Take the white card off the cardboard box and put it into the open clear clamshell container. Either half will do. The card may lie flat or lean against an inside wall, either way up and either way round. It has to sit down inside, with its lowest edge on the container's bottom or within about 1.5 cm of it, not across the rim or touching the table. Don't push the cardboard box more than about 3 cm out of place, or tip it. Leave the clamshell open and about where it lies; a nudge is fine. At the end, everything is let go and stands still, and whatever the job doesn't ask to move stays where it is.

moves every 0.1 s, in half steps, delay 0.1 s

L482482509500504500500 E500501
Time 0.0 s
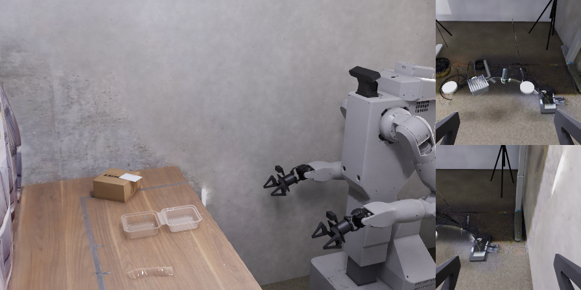C521 R562770800412535469467500594089e714761847 L605775682413538469466501594089e753760741 E500524

L465468520501508498500
L441444528501514498500
L429428534503518499500
L420420533501518498500
L418418535500518500500
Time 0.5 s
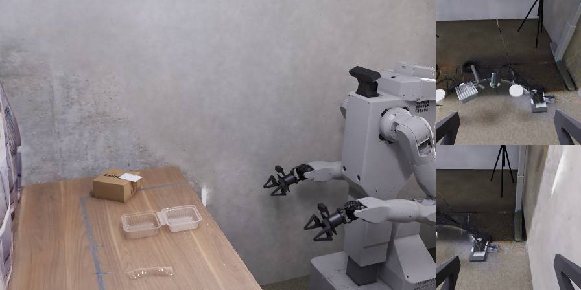C521 R562770800412535469467500594089e714761847 L594766688412542477475500597089e743765735 E500524

L412418539500518500500
L413418537501518498500
L413418537501518496500e384516438
L408418538499520496500e388502384
L405418541499520496500e392462252
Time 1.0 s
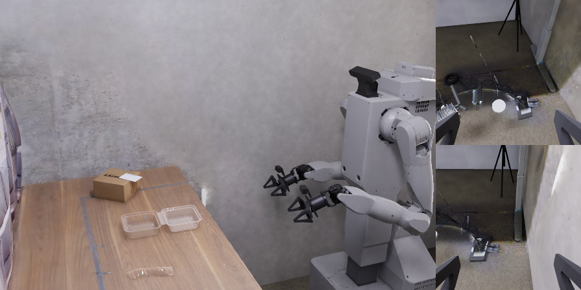C521 R562770800412535469467500594089e714761847 L577750696411544490489500599089e722770724 E500524

L401418541496522492500e377434223
L388412541494524487500e347406219
L373402546495528485500e316382227
L359392550493530483500e289356243
L383410537493524483500e319360273
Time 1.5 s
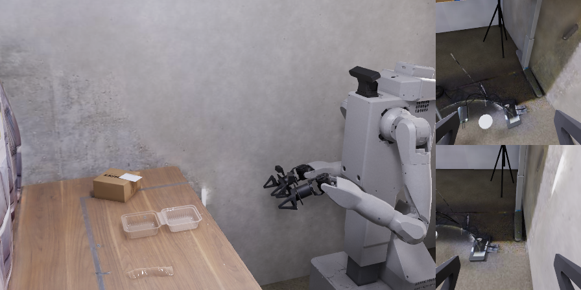C521 R562770800412535469467500594089e714761847 L561736705410544502501498600089e705764694 E500524

L369404541492526480500e299342289
L391420527491520482500e328348310
L374408527490522480500e308332328
L356398536491524478500e288312343
L374410526490520480500e317322359
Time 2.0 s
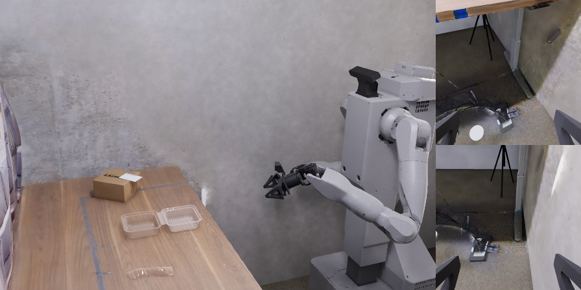C521 R562770800412535469467500594089e714761847 L549728712412547511511497599089e687754676 E500524

L370408526490520480500e315316375
L388418516491516482500e341326385
L382416516490514481500e342324402
L376412520490516481500e338322419
L392422513491512484500e363334426
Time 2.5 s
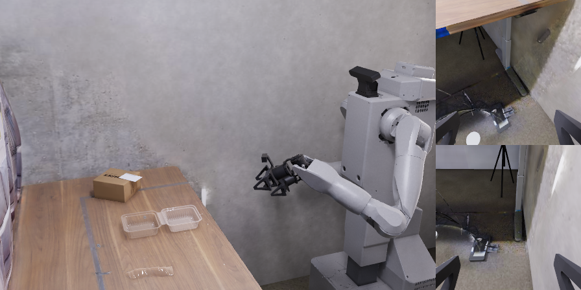C521 R562770800412535469467500594089e714761847 L538721718416552518520498598089e670740665 E500524

L386420517491512484500e359332444
L380418521493514485500e356330458
L373416523493514485500e356324470
L391424519494512487500e379338470
L388424524493512485494e376338486
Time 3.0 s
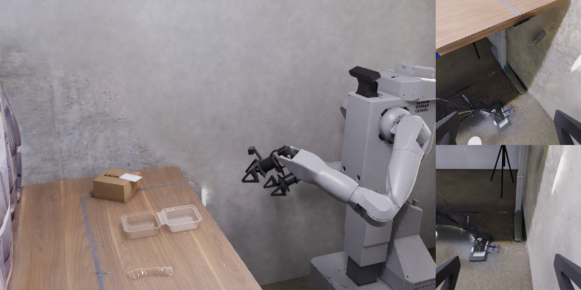C521 R562770800412535469467500594089e714761847 L525714721421558521526499597089e655724659 E500524

L381424530493512485494e375336500
L375424534493514485500e372330514
L396434529494512487500e395346510
L392434530492510487500e394346524
L387436530493510485500e394346537
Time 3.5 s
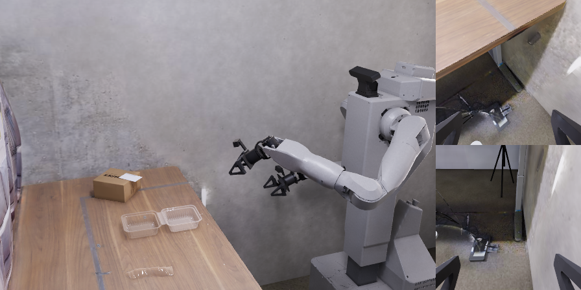C521 R562770800412535469467500594089e714761847 L512708726427563525532499595083e640706659 E500524

L382438533493510485500e392340553
L407446529493508489500e415360542
L411452530493508489500e420368552
L417458526493506489500e429380558
L422462521493504491500e437394558
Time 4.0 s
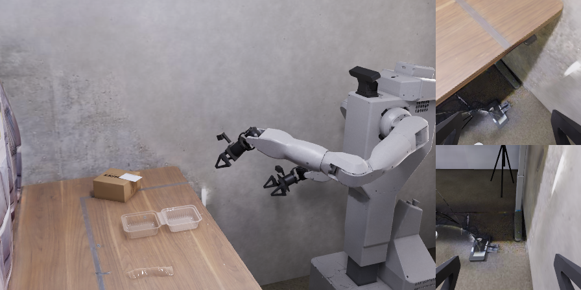C521 R562770800412535469467500594089e714761847 L497703731434570527537499593083e627686665 E500524

L438466520494504492500e449412554
L462472518e468436537
L476482515498500499493
L483496511499500497493
L484512503e487462519
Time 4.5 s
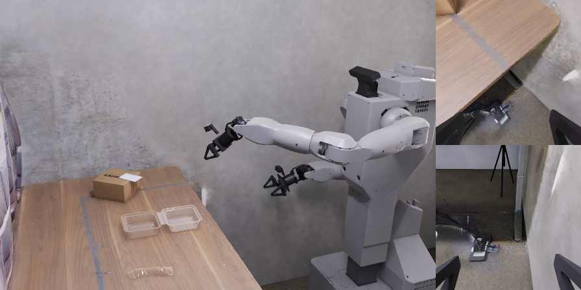C521 R562770800412535469467500594089e714761847 L487695735438573527540500592078e618669674 E500524

L486514504498500495500e490456518
L485494507497502497500
L481476512
L486492510498502499500
L494504506e493484514
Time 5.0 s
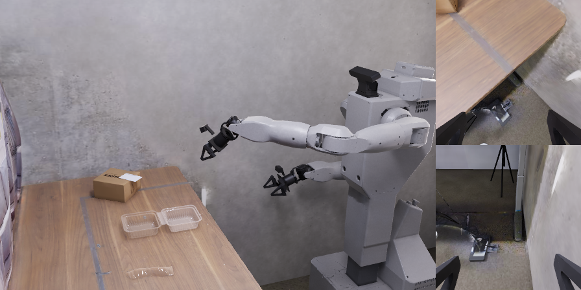C521 R562770800412535469467500594089e714761847 L483696735440575526540500592076e615663678 E500524

L499514502e497488508
L501506503
hold
hold
L499504502
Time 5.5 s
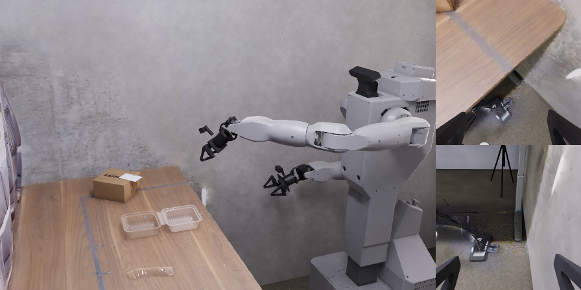C521 R562770800412535469467500594089e714761847 L483698736441576526541501591076e615661679 E500524

L500506500
L502504501
hold
B505500499
B510500499
B515500500
B518500500
B520500500
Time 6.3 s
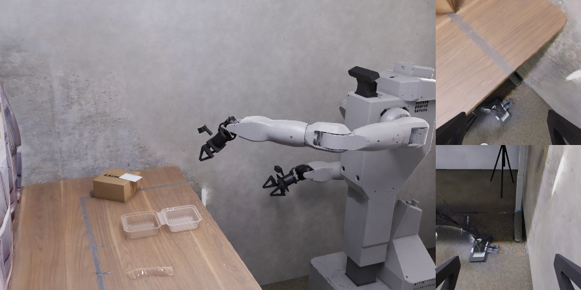C521 R560770800412535469467500594089e713761846 L481697735441576526541500591076e613661679 E500524

B520500500
B520500500
B520500500
B520500500
B520500500
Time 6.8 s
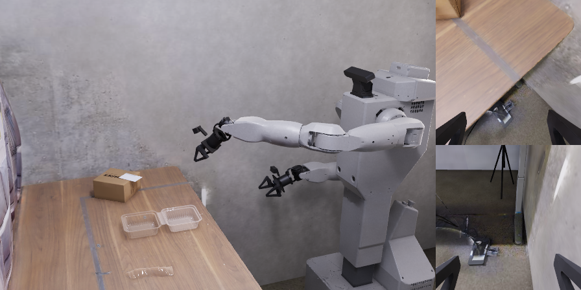C521 R554770798412535469467500594089e707761844 L475697733441576526541500591076e607661677 E500524

B520500500
B520500500
B520500500
B521500500
B521500500
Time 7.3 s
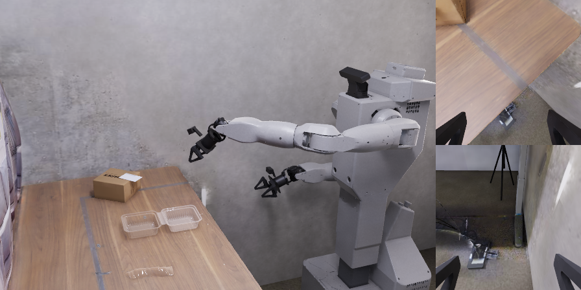C521 R549770796412535469467500594089e702761842 L470697731441576526541500591076e602661675 E500524

B521500500
B520500500
B520500500
B520500500
B520500500
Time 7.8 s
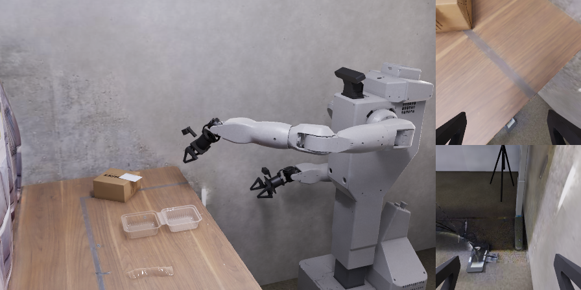C521 R543770794412535469467500594089e696761840 L464697729441576526541500591076e596661673 E500524

B520500500
B520500500
B520500500
B520500500
B520500500
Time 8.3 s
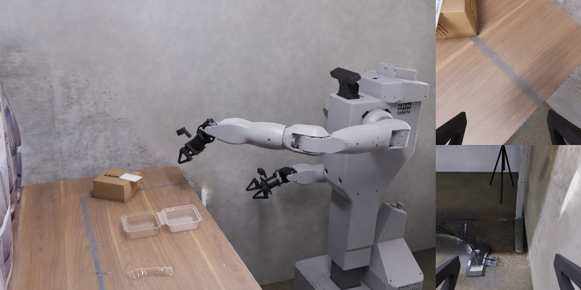C521 R537770792412535469467500594089e690761838 L458697727441576526541500591076e590661671 E500524

B520500500
B521500500
B521500500
B521500500
B520500500
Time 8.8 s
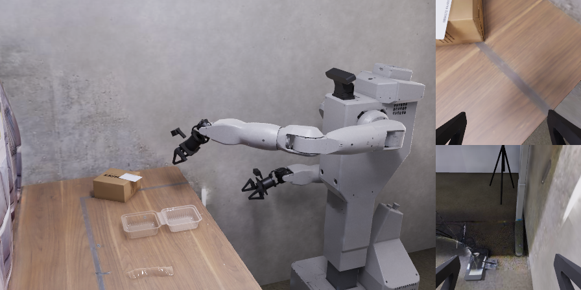C521 R532770790412535469467500594089e685761836 L453697725441576526541500591076e585661669 E500524

B520500500
B520500500
B520500500
B520500500
B520500500
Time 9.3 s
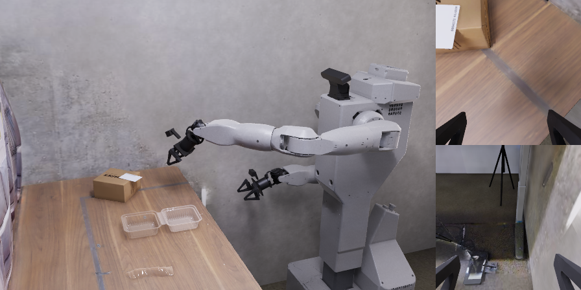C521 R526770788412535469467500594089e679761834 L447697723441576526541500591076e579661667 E500524

B520500500
B520500500
B520500500
B520500500
B520500500
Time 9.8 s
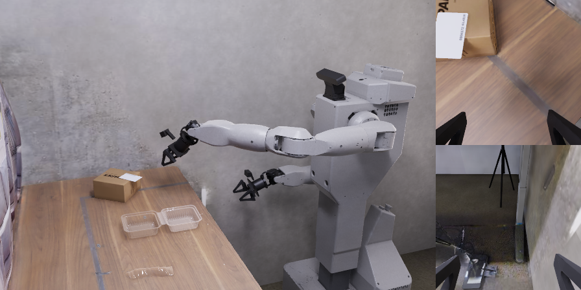C521 R520770786412535469467500594089e673761832 L441697721441576526541500591076e573661665 E500524

B521500500
B521500500
B521500500
B520500500
B520500500
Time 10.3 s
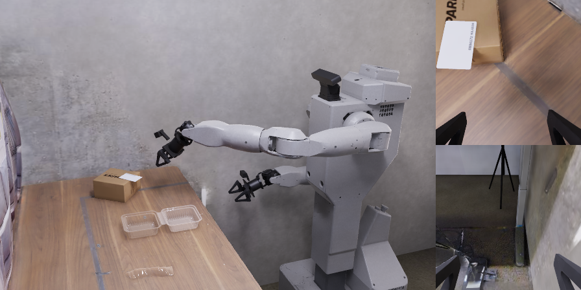C521 R514770784412535469467500594089e667761830 L435697719441576526541500591076e567661663 E500524

B520500500
B520500500
B520500500
B520500500
B520500500
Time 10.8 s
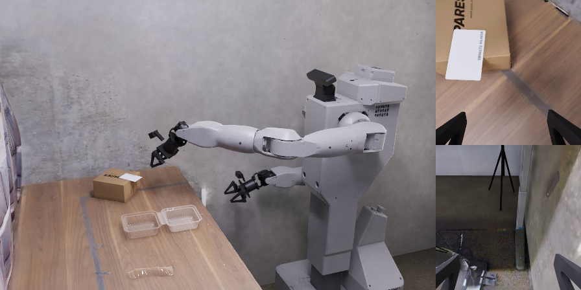C521 R509770782412535469467500594089e661761828 L429697717441576526541500591076e562661661 E500524

B520500500
B520500500
B521500500
B521500500
B521500500
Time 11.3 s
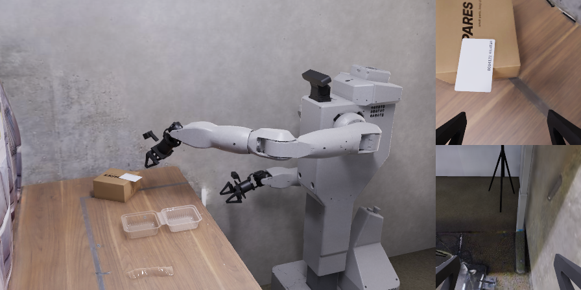C521 R504770780412535469467500594089e656761826 L424697715441576526541500591076e557661659 E500524

B520500500
B520500500
B520500500
B520500500
B520500500
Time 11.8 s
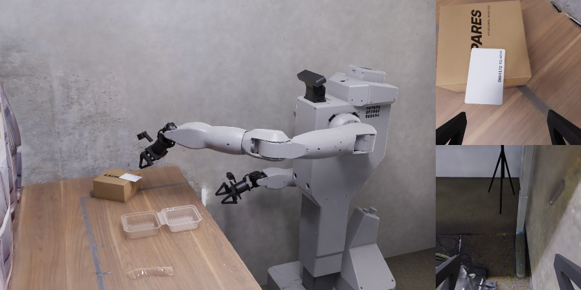C521 R497770777412535469467500594089e650761824 L418697713441576526541500591076e550661657 E500524

B520500500
B520500500
B515500500
B510500500
B506500500
